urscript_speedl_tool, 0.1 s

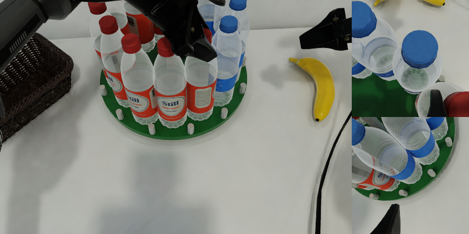R 231 336 359, -53 73 43, 83 34 44, 100. L 35 340 361, 61 79 7, 12 0 -99, 47. Camera 587, -3 84 54, 100 4 0

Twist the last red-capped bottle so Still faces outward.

speedl(in_tool([0.000, 0.000, 0.000, 0.00, 0.00, 0.00]), a=5) # right
rq_move(0) # right
speedl(in_tool([-0.022, -0.001, -0.020, 0.33, 0.00, -0.44]), a=5) # left
rq_move(135) # left
